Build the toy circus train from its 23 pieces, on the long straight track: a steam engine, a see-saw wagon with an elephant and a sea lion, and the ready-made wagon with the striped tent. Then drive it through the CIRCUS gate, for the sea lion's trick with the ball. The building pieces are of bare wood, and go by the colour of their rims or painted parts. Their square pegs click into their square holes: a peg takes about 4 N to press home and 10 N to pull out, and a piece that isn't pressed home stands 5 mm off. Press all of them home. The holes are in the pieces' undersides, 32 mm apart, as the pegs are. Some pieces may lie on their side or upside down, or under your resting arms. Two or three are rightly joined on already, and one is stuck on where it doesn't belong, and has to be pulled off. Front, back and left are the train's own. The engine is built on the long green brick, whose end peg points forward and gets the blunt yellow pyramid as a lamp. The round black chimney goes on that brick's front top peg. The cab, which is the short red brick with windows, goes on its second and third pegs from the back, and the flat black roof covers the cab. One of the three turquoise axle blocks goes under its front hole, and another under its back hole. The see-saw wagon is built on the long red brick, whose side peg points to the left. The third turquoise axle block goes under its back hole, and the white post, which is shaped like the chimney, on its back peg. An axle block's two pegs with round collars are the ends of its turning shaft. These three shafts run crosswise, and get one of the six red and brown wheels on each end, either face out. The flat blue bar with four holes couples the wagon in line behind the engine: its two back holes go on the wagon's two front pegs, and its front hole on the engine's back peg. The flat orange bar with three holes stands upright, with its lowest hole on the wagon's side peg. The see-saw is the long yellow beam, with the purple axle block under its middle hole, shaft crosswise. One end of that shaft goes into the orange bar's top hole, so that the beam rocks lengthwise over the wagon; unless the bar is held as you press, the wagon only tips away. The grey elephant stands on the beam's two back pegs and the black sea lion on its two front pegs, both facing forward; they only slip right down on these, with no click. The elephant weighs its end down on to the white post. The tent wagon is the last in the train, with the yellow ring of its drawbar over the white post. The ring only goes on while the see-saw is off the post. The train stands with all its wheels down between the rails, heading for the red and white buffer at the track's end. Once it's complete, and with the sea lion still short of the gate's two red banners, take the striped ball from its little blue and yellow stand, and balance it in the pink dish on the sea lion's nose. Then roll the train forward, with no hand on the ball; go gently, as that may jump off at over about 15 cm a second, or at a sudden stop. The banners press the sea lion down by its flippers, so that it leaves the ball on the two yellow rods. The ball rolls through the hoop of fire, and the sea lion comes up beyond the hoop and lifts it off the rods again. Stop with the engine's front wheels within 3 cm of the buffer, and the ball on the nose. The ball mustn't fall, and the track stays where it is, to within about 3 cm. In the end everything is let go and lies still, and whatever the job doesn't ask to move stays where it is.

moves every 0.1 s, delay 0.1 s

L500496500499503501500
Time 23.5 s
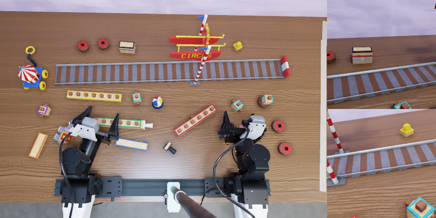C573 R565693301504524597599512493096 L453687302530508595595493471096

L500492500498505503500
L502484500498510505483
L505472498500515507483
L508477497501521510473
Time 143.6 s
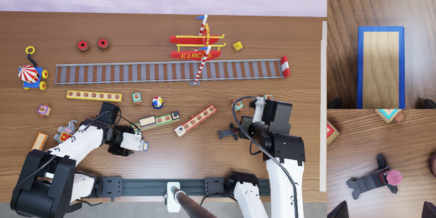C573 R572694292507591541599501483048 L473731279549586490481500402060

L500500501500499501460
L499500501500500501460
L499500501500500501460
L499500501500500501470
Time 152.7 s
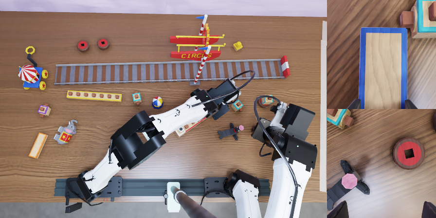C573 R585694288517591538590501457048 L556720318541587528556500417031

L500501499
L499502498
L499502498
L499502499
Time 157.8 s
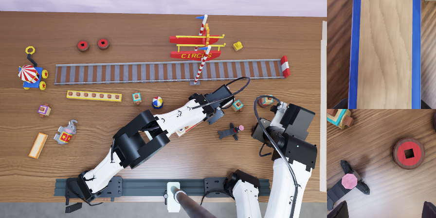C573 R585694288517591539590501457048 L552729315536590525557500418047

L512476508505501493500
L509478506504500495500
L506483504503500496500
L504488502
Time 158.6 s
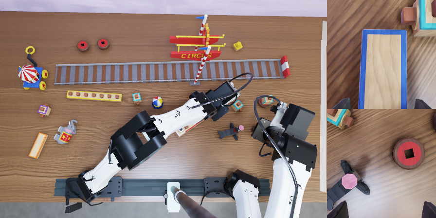C573 R585694288517591539590501457048 L556722317542586529557500418047

L498503499
L499503499
L499503499
L499503499
L499503499
L499503499
L499503499
L498501499
L498499499499501502500
L498499500
L498497500
L499498501
hold
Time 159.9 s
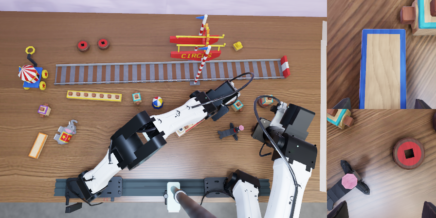C573 R585694288517591539590501457048 L556721317541587528556500417047

hold
hold
hold
L500500501499500500460
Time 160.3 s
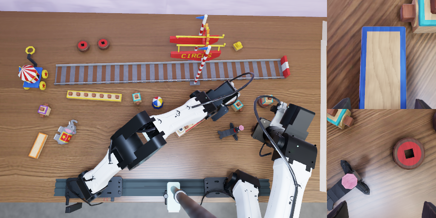C573 R585694288517591539590501457048 L556721317541587528556500417047

L500500501499500500460
L500501500499500500470
L500501500500500500470
L500501500500500500470
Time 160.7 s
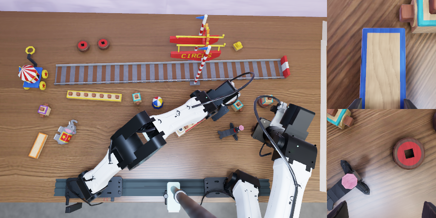C573 R585694288517591539590501457048 L556721317541587528556500417031

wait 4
L500500500502500496490
L499499499505500493490
L499500499504500494490
L499500499503500496490
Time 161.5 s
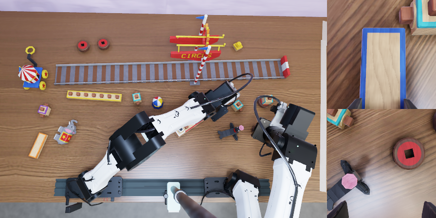C573 R585694288517591539590501457048 L556721317544585529556500417031

L498505499
L497508498500500500490
L496509498
L495512497
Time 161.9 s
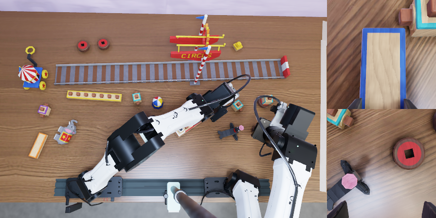C573 R585694288517591539590501457048 L556721317545584530556500417031

L494514496499500502490
L493517495498500503490
L492518495498500503490
L492517495498500503490
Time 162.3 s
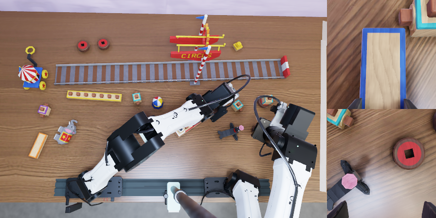C573 R585694288517591539590501457048 L556721317545584531556500417031

L492517495498500503490
L493517495498500503490
L493517495498500503490
L493517495498500503490
L493517495498500504490
L493516495498500504490
L492516496498500504490
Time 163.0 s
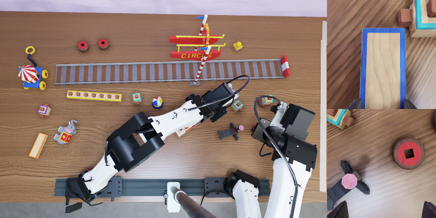C573 R585694288517591539590501457048 L556721317546583531556500417031

L492516496497499504490
L492515496497500504490
L493515495497500504490
L493515495497500504490
L493515495497500504490
L493515495497500504490
L493515495497500504490
L493515495497500504490
L493515495497500504490
L493514495497500504490
L493515495497500504490
L495510497498500503490
L497506498499500502490
L498503499499500501490
L500500499500500500490
L500500500500500500518
L500501499500500500518
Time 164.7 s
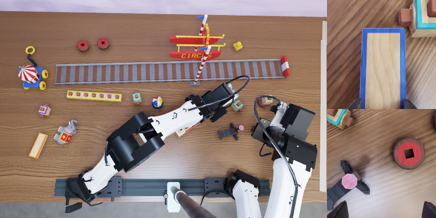C573 R585694288517591539590501457048 L556721317546583531556500417031

L499501500500500500516
L502497501
L504494502
L504494502
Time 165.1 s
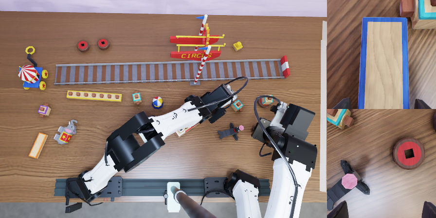C573 R585694288517591539590501457048 L555723316545584530556500417047

L504494503
L504494503
L504494503
L504494502
L504494502
L503495502
L502496502
L501498501
hold
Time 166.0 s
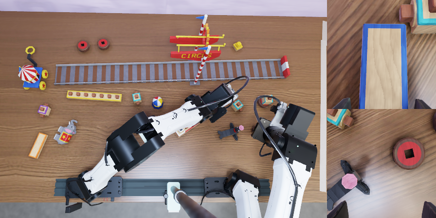C573 R585694288517591539590501457048 L555722317546583531556500417047

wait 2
L501498501499500502500
L501498501497500504500
L501499500496500506500
L496507497494500508500
L491516494494500509500
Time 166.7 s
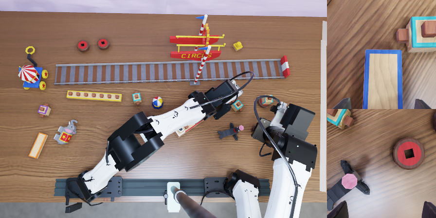C573 R585694288517591539590501457048 L559717319547582532556500417047

L488519493494500508500
L489518493495500507500
L491514494497500505500
L493513496497500504500
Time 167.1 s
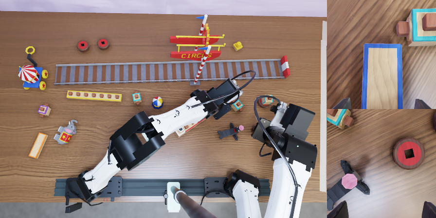C573 R585694288517591539590501457048 L558718318544585529556500417047

L494511497498500503500
L495509497498500503500
L496506498
L498503499
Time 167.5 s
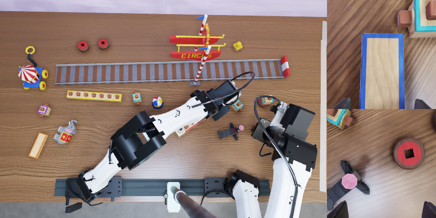C573 R585694288517591539590501457048 L556720317542587528556500417047

hold
hold
hold
L500500500500500500460
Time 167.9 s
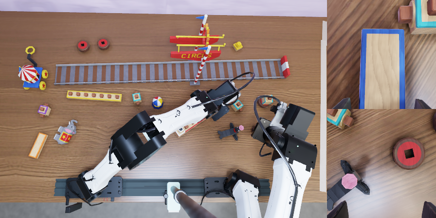C573 R585694288517591539590501457048 L556721317541587527556500417047

L500500500500500500460
L500500500500500500470
L500500500500500500470
L500500500500500500470
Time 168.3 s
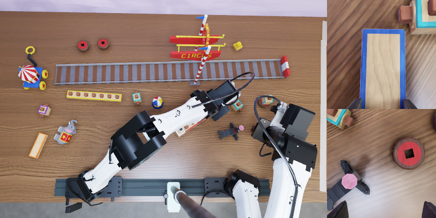C573 R585694288517591539590501457048 L556721317541587527556500417031

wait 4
L499499499503500496490
L498498499505500492490
L499499499505500492490
L499498499503500495490
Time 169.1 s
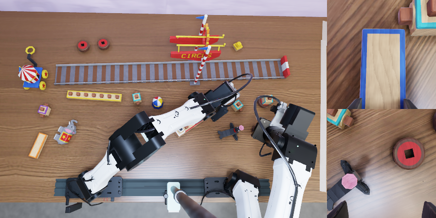C573 R585694288517591539590501457048 L556721317545584530556500417031

L498503499501500499490
L497506498
L496508498499500501490
L495511497
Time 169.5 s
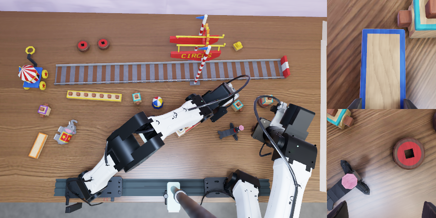C573 R585694288517591539590501457048 L556721317547583531556500417031

L494513496498500503490
L492515495498500503490
L492516495498500503490
L492516495498500504490
L492515495498500504490
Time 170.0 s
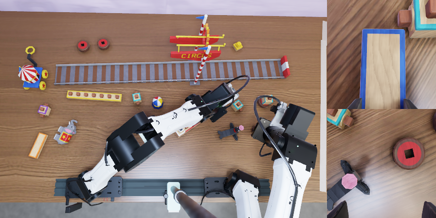C573 R585694288517591539590501457048 L556721317547583531556500417031

L492515495498500504490
L492515495498500504490
L492515495498500504490
L492515495498500504490
L492514495498500504490
L492514495498500504490
L492514495498500504490
L492514495498500504490
L492514495498500504490
L492514495498500504490
L492514495497500504490
L492514495498500504490
L492514495498500504490
L493514495498500504490
L493513495497500504490
